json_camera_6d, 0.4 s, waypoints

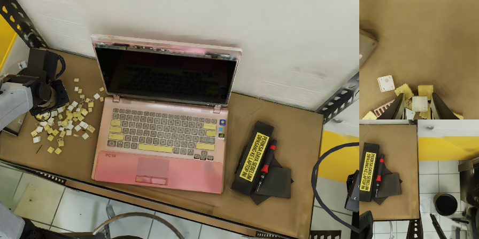R 349 119 576, 14 -14 98, 97 23 -10, 98. L -363 -54 942, -22 3 98, 90 -39 22, 26. Camera 895, 0 -32 -95
{"right": {"position": [0.349, 0.119, 0.576], "rotation": [0.211, -0.962, -0.171, 0.968, 0.230, -0.099], "gripper": 0.098}, "left": {"position": [-0.363, -0.054, 0.942], "rotation": [-0.386, -0.921, -0.054, 0.896, -0.388, 0.216], "gripper": 0.026}}

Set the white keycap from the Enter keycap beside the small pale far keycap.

{"right": {"position": [0.349, 0.119, 0.576], "rotation": [0.211, -0.962, -0.172, 0.968, 0.230, -0.099], "gripper": 0.098}, "left": {"position": [-0.363, -0.054, 0.942], "rotation": [-0.384, -0.922, -0.052, 0.897, -0.386, 0.215], "gripper": 0.013}}
